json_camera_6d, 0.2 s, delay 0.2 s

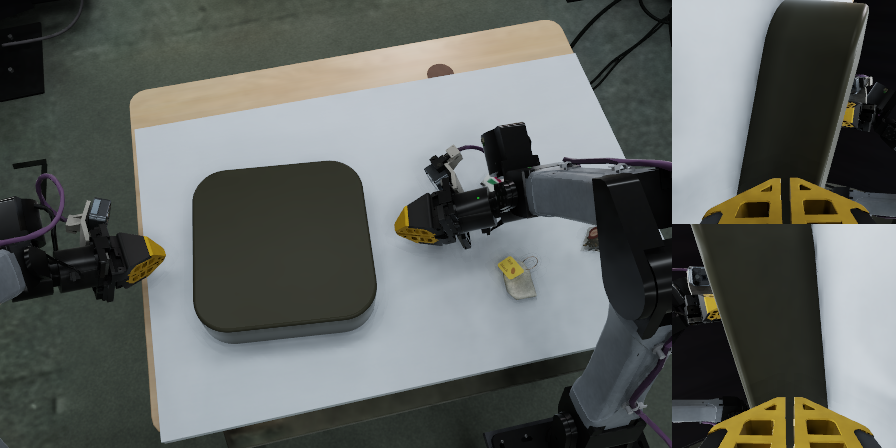R 99 4 882, -91 22 35, 42 49 77, 0. L -259 44 860, 84 -16 52, 34 -61 -72, 0. Camera 852, 0 -42 -91
{"right": {"position": [0.099, 0.004, 0.882], "rotation": [0.002, -0.845, 0.535, 0.416, 0.487, 0.768], "gripper": 0.000}, "left": {"position": [-0.259, 0.044, 0.860], "rotation": [-0.432, -0.777, 0.458, 0.335, -0.610, -0.718], "gripper": 0.000}}

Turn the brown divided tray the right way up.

{"right": {"position": [0.079, 0.009, 0.888], "rotation": [-0.041, -0.822, 0.569, 0.339, 0.524, 0.781], "gripper": 0.000}, "left": {"position": [-0.241, 0.044, 0.871], "rotation": [-0.403, -0.766, 0.501, 0.254, -0.619, -0.743], "gripper": 0.000}}
